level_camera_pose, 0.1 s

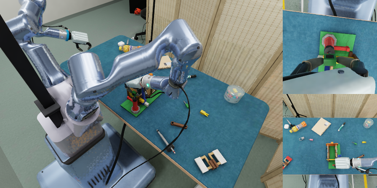R -38 622 580, 0 100 1, -82 -1 58, 24, tips -6 73 133, -4 120 140, -12 86 85, -30 85 81, -49 91 78. L -407 638 1030, -2 98 18, 94 -4 33, 33, tips -8 67 135, -6 123 142, 5 86 86, 23 87 81, 41 93 79. Camera 780, 0 73 68, 100 0 0
R491656395500600501418499558024t500500500i500500500m500500500r500500500l500500500 L398660507498598518594496533033t500500500i500500500m500500500r500500500l500500500

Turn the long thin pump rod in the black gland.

R491656395500600500425500566000 L398659507498598518594496533032
